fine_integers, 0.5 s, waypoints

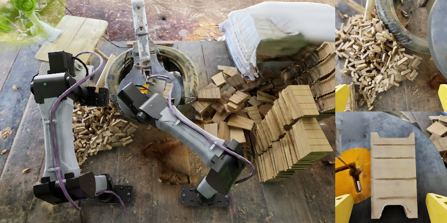R 309 2 270, 74 -18 -65, -21 -98 2, 78. L 278 239 320, 47 -2 -88, -4 -100 1, 93. Camera -121 -29 928, 50 -1 -87, 2 -100 2
30890,156,26961,27433,-2766,12584,7812,27813,23854,31965,30333,-537,7604,9300

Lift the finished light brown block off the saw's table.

30872,-158,25459,27425,-2912,12707,7770,27810,23852,31968,30331,-536,7604,9300
